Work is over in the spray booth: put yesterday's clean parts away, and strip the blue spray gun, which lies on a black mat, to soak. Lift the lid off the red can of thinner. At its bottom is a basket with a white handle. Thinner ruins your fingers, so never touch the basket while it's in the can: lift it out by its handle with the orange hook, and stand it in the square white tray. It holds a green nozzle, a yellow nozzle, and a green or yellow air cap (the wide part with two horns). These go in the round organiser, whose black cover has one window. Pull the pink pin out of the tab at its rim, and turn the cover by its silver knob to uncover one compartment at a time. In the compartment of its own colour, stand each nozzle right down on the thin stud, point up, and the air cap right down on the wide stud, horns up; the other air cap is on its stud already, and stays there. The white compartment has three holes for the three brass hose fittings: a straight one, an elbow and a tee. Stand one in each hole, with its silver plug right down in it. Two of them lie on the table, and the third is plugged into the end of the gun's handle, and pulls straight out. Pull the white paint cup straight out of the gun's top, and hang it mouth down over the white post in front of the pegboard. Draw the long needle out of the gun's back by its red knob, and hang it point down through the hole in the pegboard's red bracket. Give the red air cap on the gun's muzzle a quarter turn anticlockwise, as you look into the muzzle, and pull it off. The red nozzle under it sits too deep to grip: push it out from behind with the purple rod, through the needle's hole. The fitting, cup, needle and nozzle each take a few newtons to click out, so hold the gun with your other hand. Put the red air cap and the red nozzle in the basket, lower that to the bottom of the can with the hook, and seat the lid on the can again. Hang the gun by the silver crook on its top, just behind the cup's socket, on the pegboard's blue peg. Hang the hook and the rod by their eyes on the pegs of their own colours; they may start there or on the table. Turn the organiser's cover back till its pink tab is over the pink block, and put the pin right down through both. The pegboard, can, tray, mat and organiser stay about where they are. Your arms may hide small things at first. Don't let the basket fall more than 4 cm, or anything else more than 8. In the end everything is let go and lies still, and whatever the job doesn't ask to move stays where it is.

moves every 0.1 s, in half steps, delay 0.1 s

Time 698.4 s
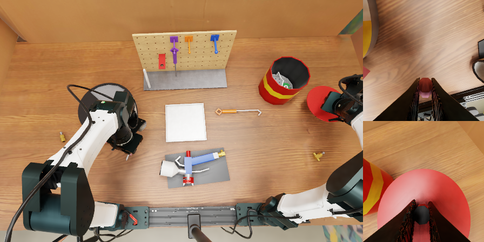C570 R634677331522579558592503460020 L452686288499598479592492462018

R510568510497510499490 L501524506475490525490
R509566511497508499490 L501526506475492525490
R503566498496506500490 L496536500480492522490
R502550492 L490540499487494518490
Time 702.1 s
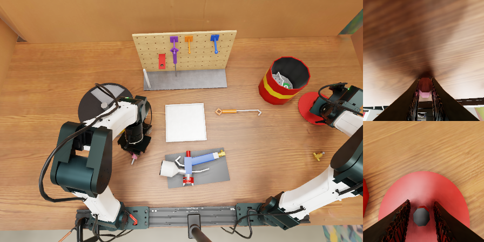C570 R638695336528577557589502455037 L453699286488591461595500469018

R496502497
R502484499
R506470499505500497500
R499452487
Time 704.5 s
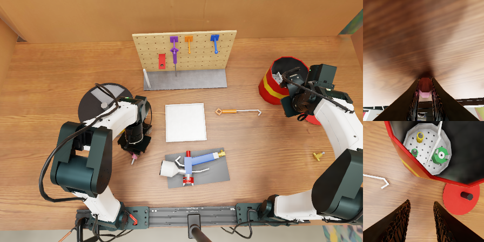C570 R596677328514592535592475529037 L453699286488591461595500469018

R437484519481454479500
R435484518481454479500
R436486520483454478500
R436488520483454478500
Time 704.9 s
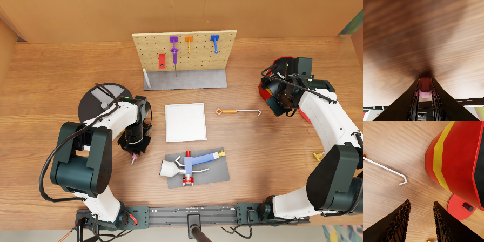C570 R585677329515595527580473553037 L453699286488591461595500469018

R436490520481454479500
R435490518481454479500
R435492518482454480500 L500500500500500500520
R435494518482454480500 L500500500500500500520
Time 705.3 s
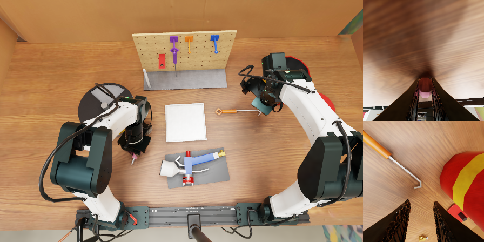C570 R573678329518597518563475574037 L453699286488591461595500469020

R433498519482454480500 L500500500500500500515
R432500518482454480500
R432502518480456481500
R434504517481456483500
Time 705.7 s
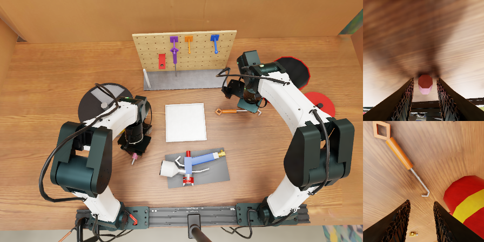C570 R561680330523597510542481589037 L453699286488591461595500469036

R439504518485460485500 L502488515506500499500
R444504515485462485500 L505476529512498498500
R449504515486464487500 L508460535512500498500
R451506516489466488500 L510446538512500498500
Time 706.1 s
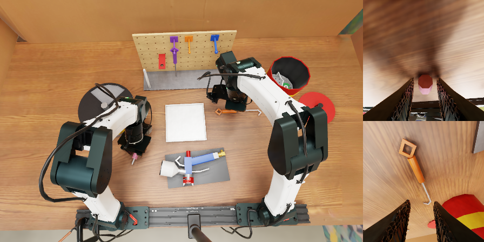C570 R552683330529596505523489597037 L453698286488591461595499469036

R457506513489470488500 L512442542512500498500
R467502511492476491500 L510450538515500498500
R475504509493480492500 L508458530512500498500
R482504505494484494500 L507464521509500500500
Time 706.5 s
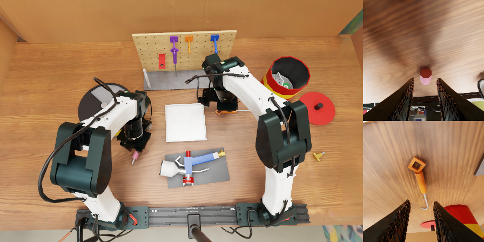C570 R546685331533594502510494599037 L454694288488591460595499469036

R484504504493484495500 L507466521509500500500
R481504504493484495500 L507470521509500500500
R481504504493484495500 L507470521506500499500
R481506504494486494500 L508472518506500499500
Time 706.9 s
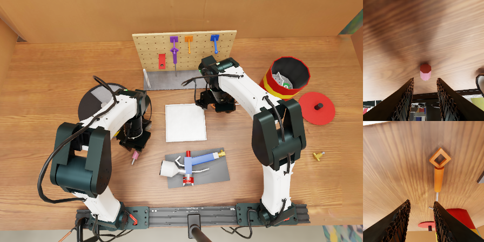C570 R544687330535594500505498600037 L454692288487590459595499469036

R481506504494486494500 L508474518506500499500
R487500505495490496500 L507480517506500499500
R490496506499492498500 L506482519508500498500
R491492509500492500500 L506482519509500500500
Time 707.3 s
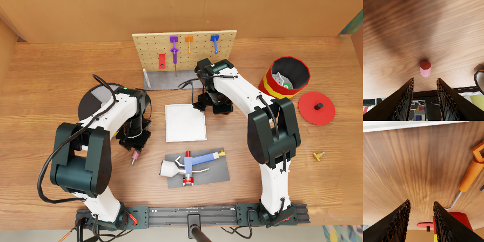C570 R543689329537593499501501600037 L454691288487590458595499469036

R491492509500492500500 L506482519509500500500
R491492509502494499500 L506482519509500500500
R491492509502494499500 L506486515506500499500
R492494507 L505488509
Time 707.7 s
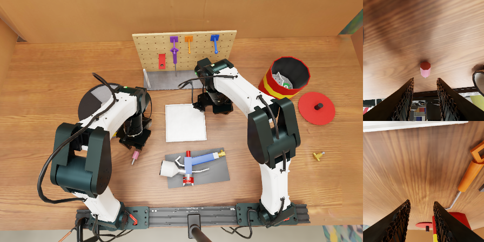C570 R542689330537593499500501600037 L454690289487590459595499468036

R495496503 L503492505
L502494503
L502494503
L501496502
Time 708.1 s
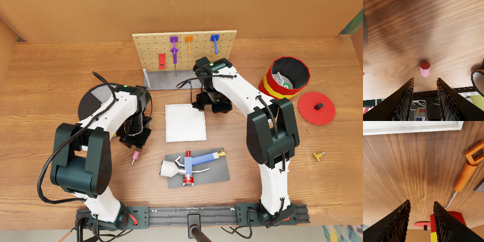C570 R542688331537593501498500600037 L455689290487591460595499468036

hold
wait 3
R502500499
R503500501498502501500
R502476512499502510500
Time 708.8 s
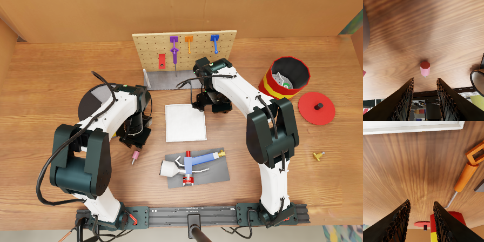C570 R542688330537593500498501600037 L455689290487591461595500469036

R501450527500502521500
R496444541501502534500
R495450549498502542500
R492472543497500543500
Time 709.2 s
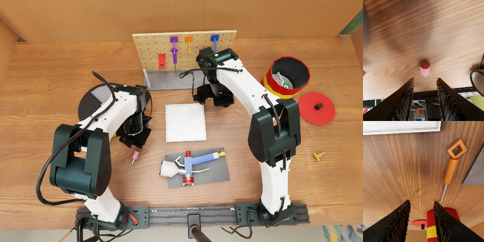C570 R542680335530595501498499600037 L455689290487591461595500469036

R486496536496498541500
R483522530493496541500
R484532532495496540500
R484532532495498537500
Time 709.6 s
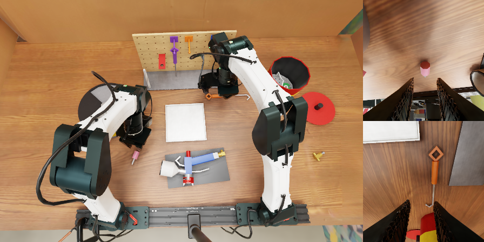C570 R541679342513599500498500600037 L455689290487591461595500469036

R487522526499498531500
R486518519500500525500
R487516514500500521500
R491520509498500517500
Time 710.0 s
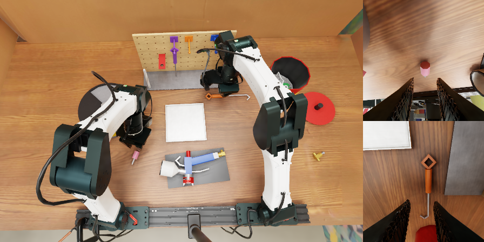C570 R540683345501600500497500600037 L455689290487591461595500469036

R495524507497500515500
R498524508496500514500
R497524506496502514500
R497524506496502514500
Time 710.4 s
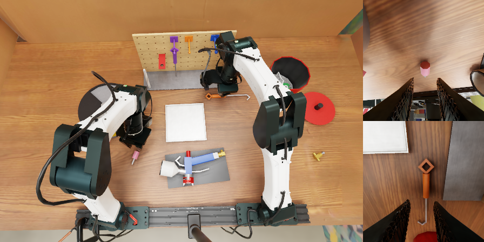C570 R539686347497600499496501600037 L455689290487591461595500469036

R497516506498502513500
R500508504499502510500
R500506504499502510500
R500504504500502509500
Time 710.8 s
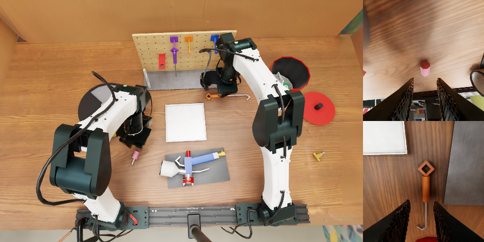C570 R538687347495600498496502600037 L455689290487591461595500469036

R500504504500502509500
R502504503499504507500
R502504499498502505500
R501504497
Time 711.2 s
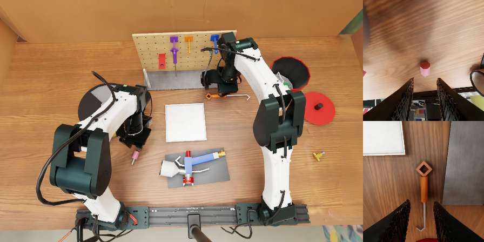C570 R539687348493600499497501600037 L455689290487591461595500469036

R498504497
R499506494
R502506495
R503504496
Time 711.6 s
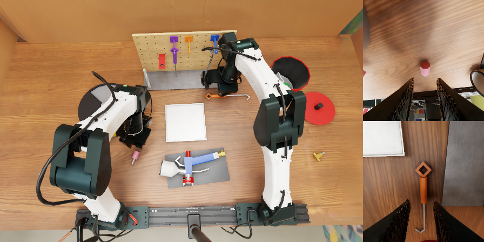C570 R538688348491600499497501600037 L455689290487591461595500469036

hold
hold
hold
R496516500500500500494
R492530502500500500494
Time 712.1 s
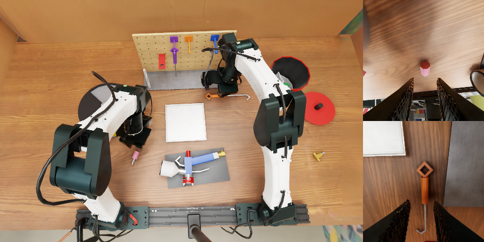C570 R538688348491600498497501600036 L455689290487591461595500469036

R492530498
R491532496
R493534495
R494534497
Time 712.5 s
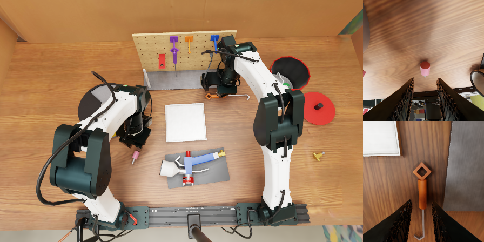C570 R538692348491600500497500600032 L455689290487591461595500469036

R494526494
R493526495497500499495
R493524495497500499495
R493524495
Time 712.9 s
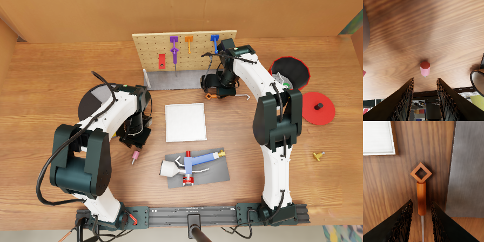C570 R538695348491600500497500600029 L455689290487591461595500469036

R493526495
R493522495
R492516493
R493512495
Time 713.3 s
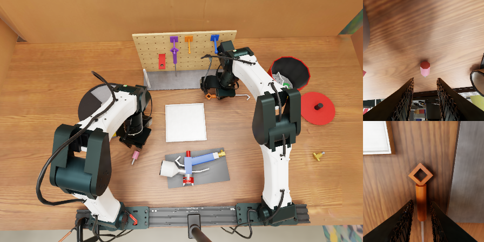C570 R538698348491600499497501600028 L455689290487591461595500469036

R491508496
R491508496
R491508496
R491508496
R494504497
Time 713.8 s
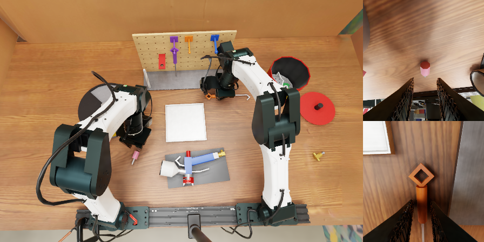C570 R538699348491600499497501600028 L455689290487591461595500469036

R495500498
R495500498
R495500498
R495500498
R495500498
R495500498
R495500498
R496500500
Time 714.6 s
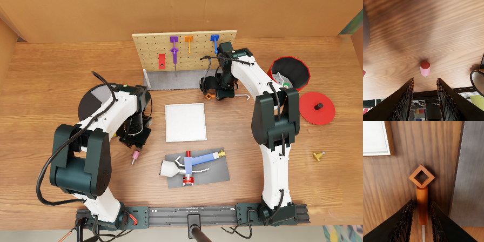C570 R538699348492600498497501600028 L455689290487591461595500469036

R496500500
R496500500
R496500500501498502472
R496500500501498502472
R499500498500500500488
R502500499500500500488
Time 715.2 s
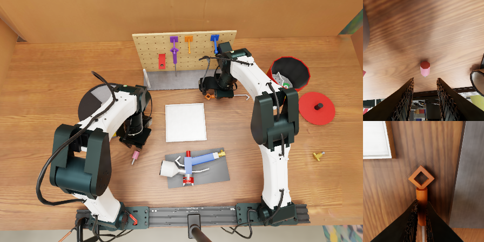C570 R537699348491600499497501600013 L455689290487591461595500469036

R503500501500500500488
R502486503504500503490
R499470507508500502490
R502460495508500502490
R504448482506500503490
R516448463505502502490
R527446458508502502490
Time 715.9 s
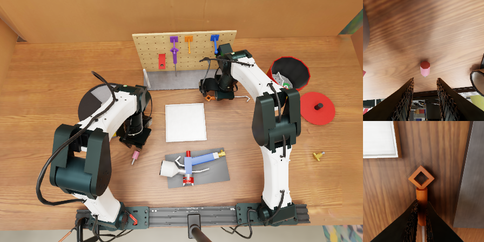C570 R537699345491600497497502600013 L455689290487591461595500469036

R534448454511502503490
R534450458513502502490
R527452474513502502490
R523462485510502501490
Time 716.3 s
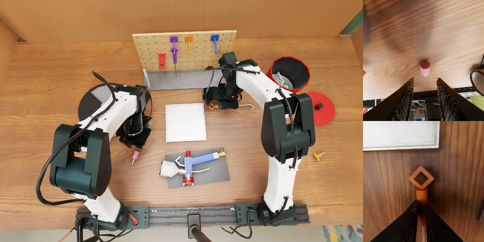C570 R540697335491600497497503600013 L455689290487591461595500469036

R522474490510502501490
R518482492510502501490
R514482497508500502490
R512478505507500501490
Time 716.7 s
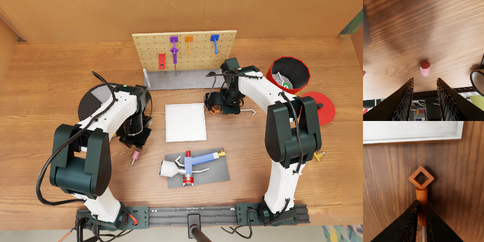C570 R541699331491600497497503600013 L455689290487591461595500469036

R509484504507500501490
R510488501
R509494500504500500490
R510498497
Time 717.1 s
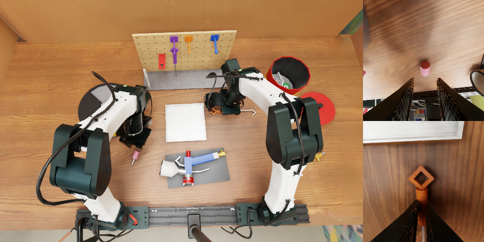C570 R541699331491600498497502600013 L455689290487591461595500469036

R510500497
R512498498
R512498498
R511498499
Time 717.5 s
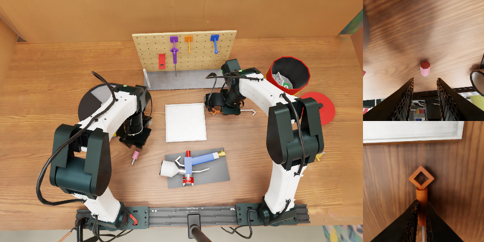C570 R541699331491600499497501600013 L455689290487591461595500469036

R511498499
R511498499
R511498499
R510498497
R507498496
R507498496
R507498496
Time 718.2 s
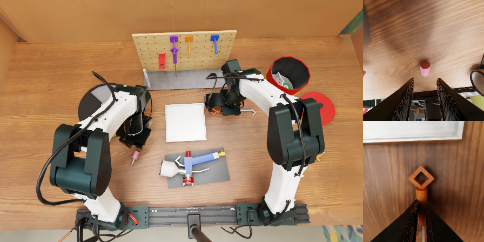C570 R541699331490600500497500600013 L455689290487591461595500469036

R506498499
R506498499
R505498502
R505498502
R504498503
R504498503
hold
R501498502499500498525
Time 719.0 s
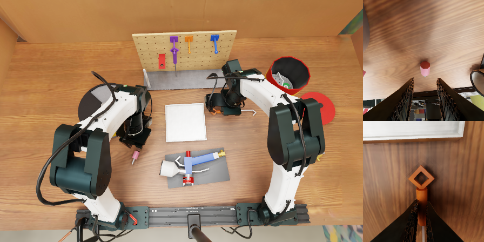C570 R542699331490600500497500600013 L455689290487591461595500469036

R501498502499500498525
R499498503500498500519
R497500506
R496500505
